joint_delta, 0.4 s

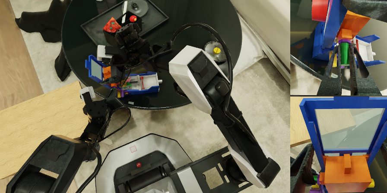R joints 22 146 -109 6 42 -33, 500 -9 165, 25 83 -50, 96 -29 0, 84. L joints -42 142 -59 -62 6 -41, 433 -20 111, 77 -51 -38, -24 -79 57, 13. Camera 157 -33 742, 31 -13 -94, -39 -92 0

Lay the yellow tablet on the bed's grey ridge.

R501499509492500500517 L505493497516493502515
